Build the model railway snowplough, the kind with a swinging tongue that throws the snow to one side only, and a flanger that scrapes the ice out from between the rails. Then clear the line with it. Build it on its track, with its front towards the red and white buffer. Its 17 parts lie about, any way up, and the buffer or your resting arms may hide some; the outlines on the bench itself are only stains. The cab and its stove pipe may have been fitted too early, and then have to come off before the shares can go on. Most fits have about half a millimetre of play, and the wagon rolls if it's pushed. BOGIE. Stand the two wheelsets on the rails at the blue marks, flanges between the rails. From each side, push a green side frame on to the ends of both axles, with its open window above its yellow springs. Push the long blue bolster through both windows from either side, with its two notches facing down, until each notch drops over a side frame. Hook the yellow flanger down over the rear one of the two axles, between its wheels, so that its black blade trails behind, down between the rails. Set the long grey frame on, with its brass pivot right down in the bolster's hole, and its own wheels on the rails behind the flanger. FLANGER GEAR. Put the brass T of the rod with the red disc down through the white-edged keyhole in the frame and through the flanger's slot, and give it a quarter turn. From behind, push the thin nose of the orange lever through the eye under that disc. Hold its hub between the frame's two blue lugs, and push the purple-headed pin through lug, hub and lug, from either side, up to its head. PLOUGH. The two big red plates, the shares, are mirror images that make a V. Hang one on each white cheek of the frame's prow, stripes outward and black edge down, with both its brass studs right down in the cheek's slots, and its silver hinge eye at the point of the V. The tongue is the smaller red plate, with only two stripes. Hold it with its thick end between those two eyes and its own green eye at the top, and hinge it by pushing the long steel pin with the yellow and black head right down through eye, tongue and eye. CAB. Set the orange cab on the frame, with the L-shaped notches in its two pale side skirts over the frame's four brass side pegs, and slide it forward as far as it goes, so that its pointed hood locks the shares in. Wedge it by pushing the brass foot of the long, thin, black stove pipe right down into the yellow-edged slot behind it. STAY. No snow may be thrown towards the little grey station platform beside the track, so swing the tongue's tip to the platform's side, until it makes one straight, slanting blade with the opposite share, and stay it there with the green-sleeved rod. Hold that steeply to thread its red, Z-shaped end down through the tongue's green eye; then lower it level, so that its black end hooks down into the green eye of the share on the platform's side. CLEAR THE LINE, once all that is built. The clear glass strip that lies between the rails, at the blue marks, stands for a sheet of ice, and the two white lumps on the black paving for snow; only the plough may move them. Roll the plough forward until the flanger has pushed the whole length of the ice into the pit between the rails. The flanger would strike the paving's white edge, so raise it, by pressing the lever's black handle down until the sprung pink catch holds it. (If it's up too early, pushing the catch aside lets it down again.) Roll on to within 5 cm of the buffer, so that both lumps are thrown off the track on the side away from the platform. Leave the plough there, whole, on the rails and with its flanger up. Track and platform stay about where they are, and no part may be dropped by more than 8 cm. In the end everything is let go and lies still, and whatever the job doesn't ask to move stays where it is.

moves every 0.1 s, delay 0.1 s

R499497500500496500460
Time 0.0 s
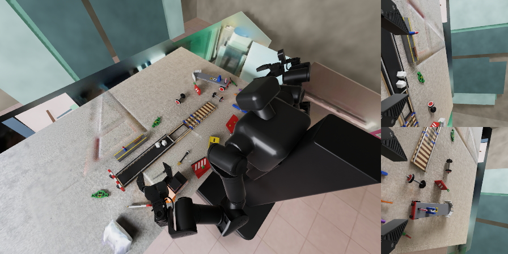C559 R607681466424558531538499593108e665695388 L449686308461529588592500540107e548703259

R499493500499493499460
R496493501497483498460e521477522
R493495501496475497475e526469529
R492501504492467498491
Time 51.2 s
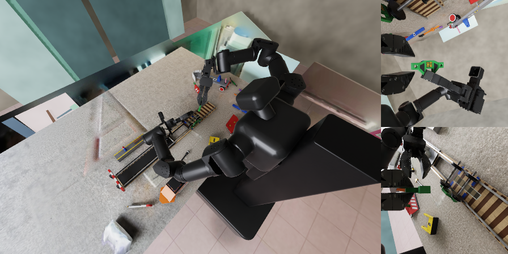C559 R514691409478576439597519487008e612636455 L500703401587485547508410457030e480691303

R479524535478522503492 L495502497
R469542536475525501492 L498502499
R461553530478525496492
R452552523482524494492
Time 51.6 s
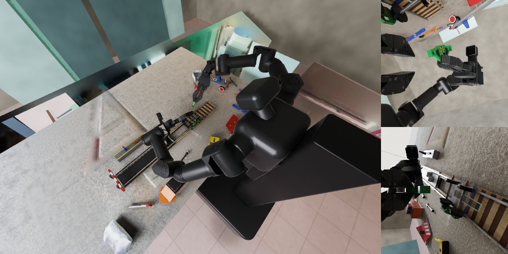C559 R503700422454554430587514453008e614646455 L499703400587486547509410457030e479690303

R450549508489519494492
R453552501494515494492
R470547491498508497492e473529485
R487545488500504498492
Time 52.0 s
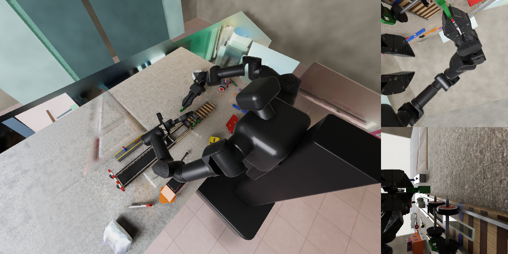C559 R483720425440548436573500432008e600658450 L499703400587486547509410457030e479690303

R498531491500503499492
R502519493
R503509497
R502505500
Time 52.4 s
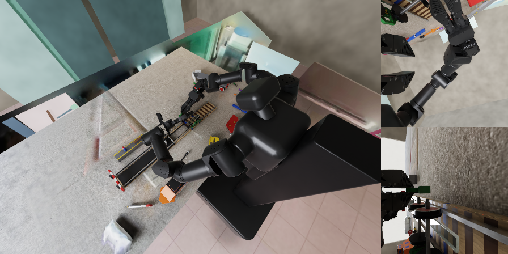C559 R482731422438549438571500429008e598664447 L499704400587486547509410457030e479690303

R501502501
R500502501
R500502501
R501502501
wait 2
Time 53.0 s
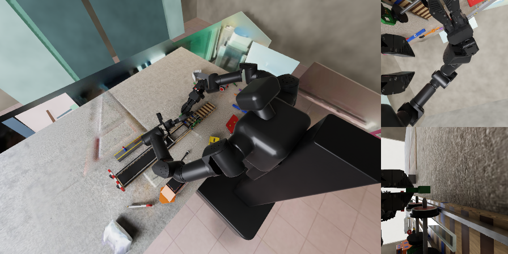C559 R482731422438549438571500429008e598665447 L499704400587486547509410457030e479690303

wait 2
R501500499
R502500497500499500492
R504501495
R505501494
R506501495
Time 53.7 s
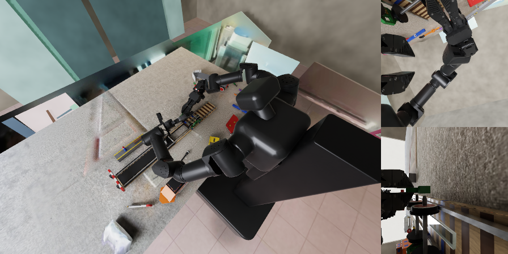C559 R483731421439549438571500430008e599665448 L499704400587486547509410457030e479690303

R506501496
R506501495
R505501495
R505500495
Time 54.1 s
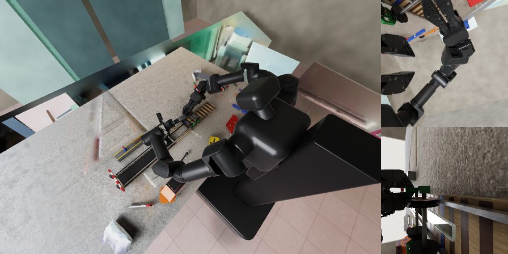C559 R485731419439549438571500430008e601664448 L499704400587486547509410457030e479690303

R505500496
R503500497
hold
hold
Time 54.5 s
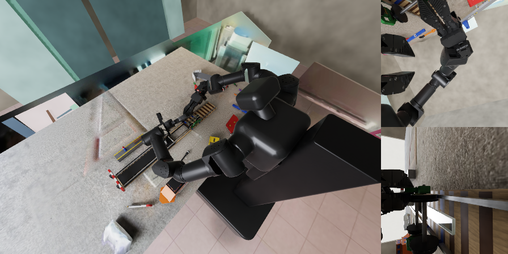C559 R486731418439549438571500430008e603664449 L499704400587486547509410457030e479690303

hold
R500500500499500500514
R500500500499500500514
R500500500500500500512
R500499500500500500505
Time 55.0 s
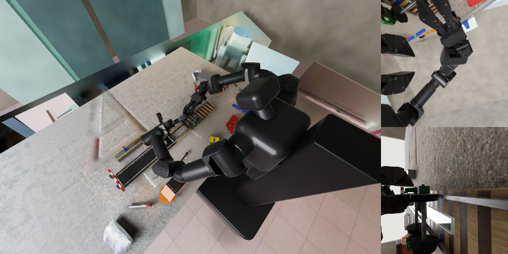C559 R486732418439549438571499430018e603664449 L499704400587486547509410457030e479690303

hold
hold
hold
R503497504500500500540
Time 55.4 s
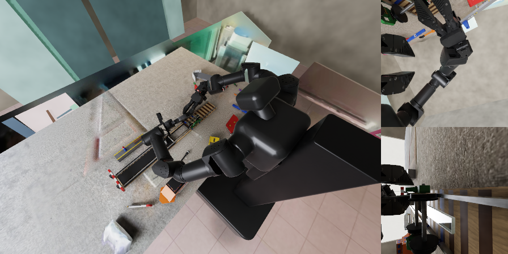C559 R486732417439549437571499430021e603664449 L499704400587486547509410457030e479690303

R507494508500500500540
R514488515500500500530
R519484520500500500513
R524482524499504500500
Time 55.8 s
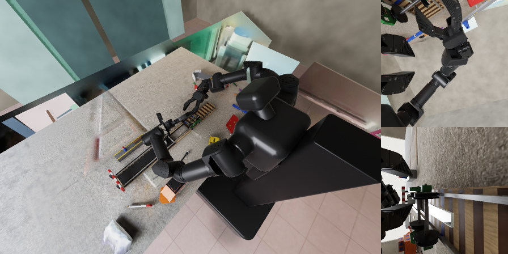C559 R491729422439549437571499430058e608662450 L499704400587486547509410457030e479690303

R528482523498508500500
R543487525494523497500
R555489525491535495500
R569497520489539489500
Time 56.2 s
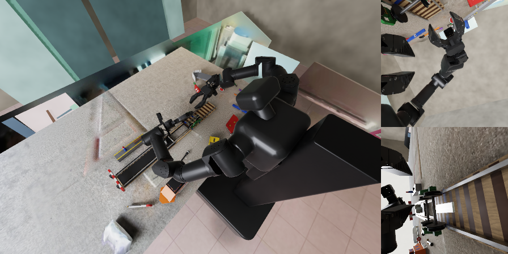C559 R504722433425546452551493414061e628655452 L499704400587486547509410457030e479690303

R571498515488541486500
R572500513490539481500
R572502513490537477500
R569500512491530474500
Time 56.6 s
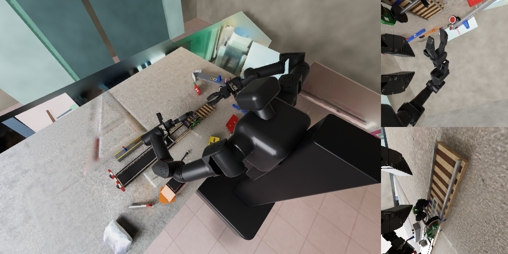C559 R533722442422562493487473405061e658643443 L499704400587486547509410457030e479690303

R569501513491526472500
R565500516493520471500
R566503515493514470500
R562506517494507471500
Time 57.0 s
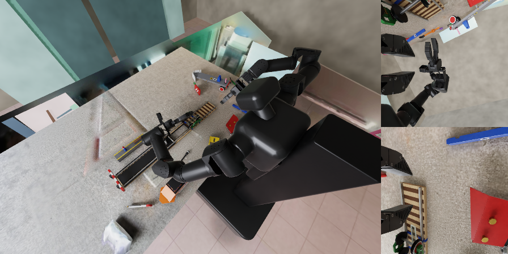C559 R564725446457590505443477421061e666636438 L499704400587486547509410457030e479690303

R560511515495501473500
R547514512496498479500
R537518508497497484500
R522517503498497491500
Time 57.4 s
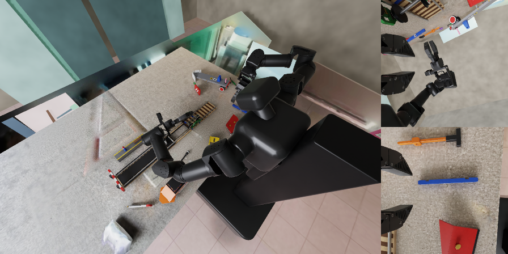C559 R587729452491600500437494423061e662638442 L499704400587486547509410457030e479690303

R511515500499498496500
R505508499
R502503498
R500502498
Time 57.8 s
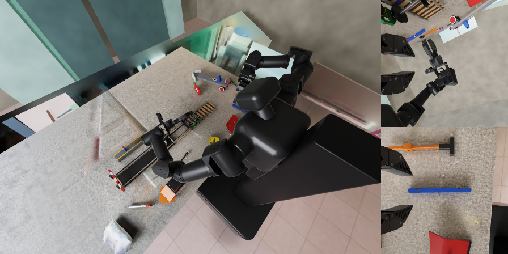C559 R592733452497600499438498422061e660640443 L499704400587486547509410457030e479690303

R500502498
hold
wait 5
R500505500500500500476
R500510500500500499476
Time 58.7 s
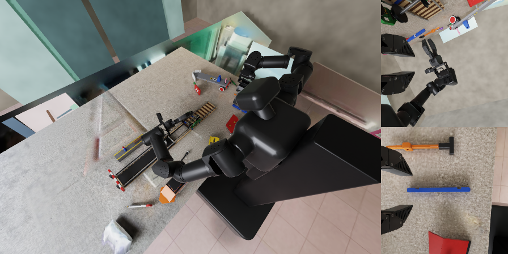C559 R592734452498600499438497421058e659640443 L499704400587486547509410457030e479690303

R500518499500500498482
R499525500501501498493
R500523499
R501518499
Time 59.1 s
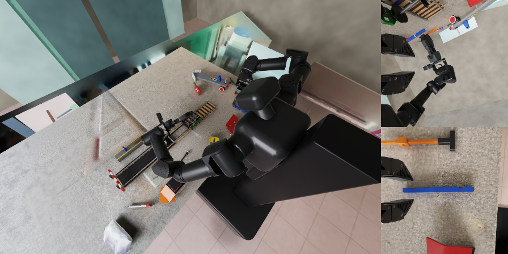C559 R591742452499600500438499422038e657642444 L499704400587486547509410457030e479690303

R501514500
R501512500
R501506500
hold
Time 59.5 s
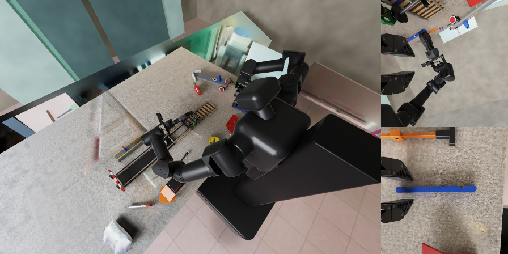C559 R591747452500600500438499422038e656644445 L499704400587486547509410457030e479690303

hold
hold
R500500501500500500462
R500501501500500500462
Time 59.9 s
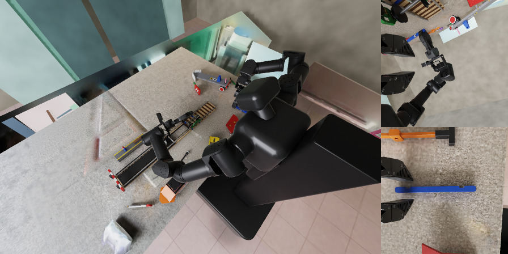C559 R591748452500600500438499422032e656644445 L499704400587486547509410457030e479690303

R500500500500500500473
R500500500500500500489
R500500500500500500488
R500500500500500500488
R500494500 L499497497500498501512
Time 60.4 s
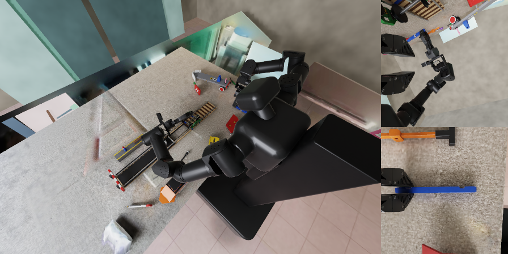C559 R591748452500600500438499422012e656644445 L499704400587486547509410457030e479690302

R500488500 L498493494500497502512
R494472500501501502490 L503490485501492506509
R489461498501502504490 L508488480502487509500
R470455492502504512490 L520490468502482518500
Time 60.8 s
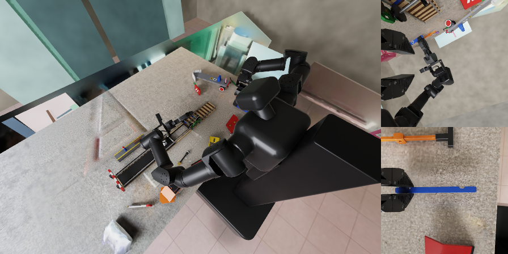C559 R590740451499600499437498423012e658642444 L499700397583492556519411458041e481691291

R455453486503507518490 L531491463501479527500
R446454480503508522490 L544495468497486536500
R442458478502508524490 L553500478492493542500e519490459
R441462476501507526490 L550502494488504536500e485491509
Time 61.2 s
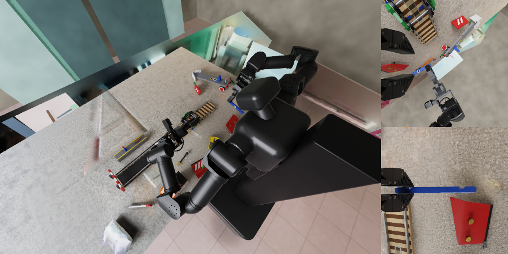C559 R571722444472596503431482430012e665637439 L511699386562527574566430471042e489690265

R440464476501506528490 L543506506483510527500
R442467474500506529490 L528510516479510518500
R442470473498506529490e501497499 L523515518475509511500e448467580
R453478474497505525490e494503506 L517521519476507506500e463469572
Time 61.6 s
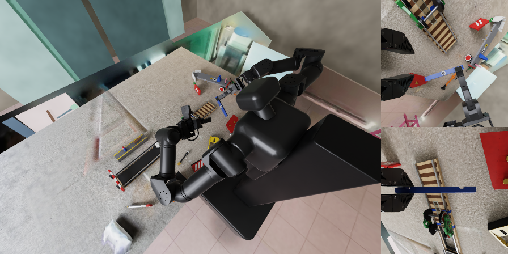C559 R544707435435575509438454436012e669635436 L527702388554562556583448479042e478685279

R462486475497503520490 L514525519478504502500e479477561
R476492482497501513490 L509520513487501500500
R485496487497500508490 L506514506495500500500
R493498495499501504490 L503507502
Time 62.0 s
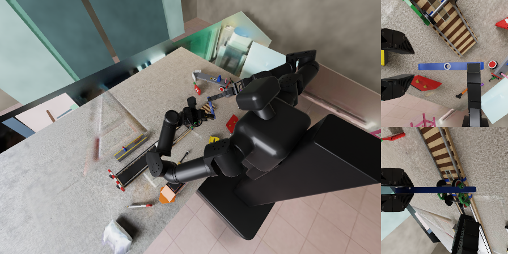C559 R529700428418556511450437441012e666638439 L532710394554575537583446488042e469677299

R498500496 L502502501
hold
hold
hold
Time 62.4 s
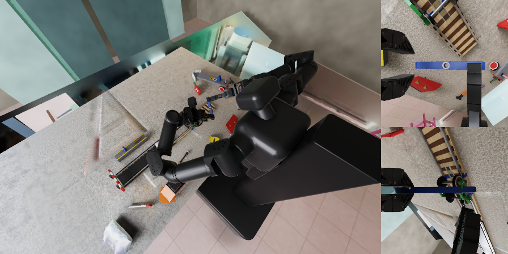C559 R528700427417554511451436441012e665639439 L532711395554576536583446489042e470678300

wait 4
L503504501500500500494
L505507503500500500494
L510512506
L513516508
L513515506
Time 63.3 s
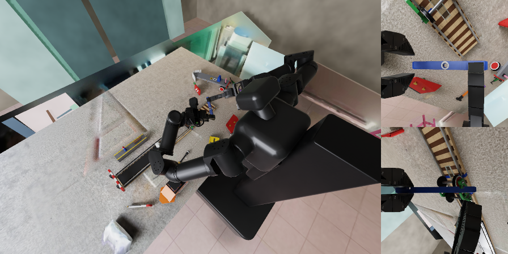C559 R528700427417554511451436441012e665639439 L535715397554576537584446489037e471680302

L510512505
L508509504e502502505
L507508503e501501504
L503504502
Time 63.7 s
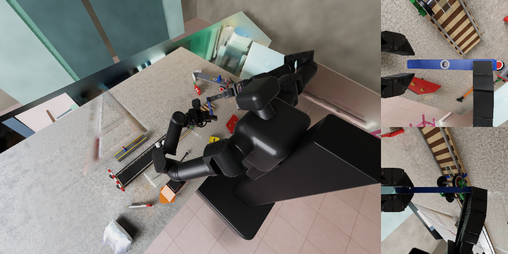C559 R528700427417554511451436441012e665639439 L539720399554576536583446489036e474683304

hold
hold
hold
L499499501499500500464
